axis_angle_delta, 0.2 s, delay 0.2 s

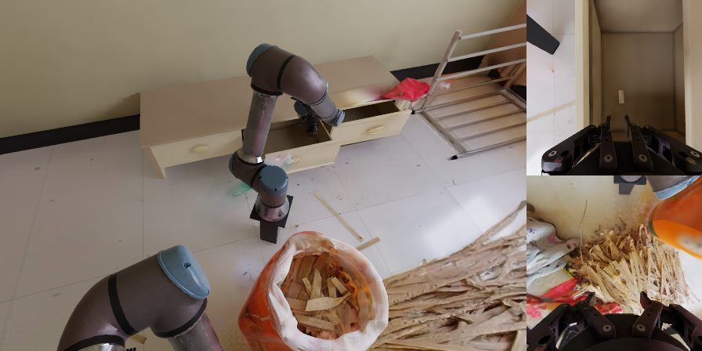R 381 -444 731, 49 1 -87, -3 100 -1, 88. L 68 903 314, 0 0 -100, -53 85 0, 29. Camera 139 -183 1349, -18 56 -81, 95 30 0

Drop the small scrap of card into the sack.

left position: -1.3 2.7 -13.6; rotation: 0.00 0.00 -1.00 1.8; gripper: 2.9
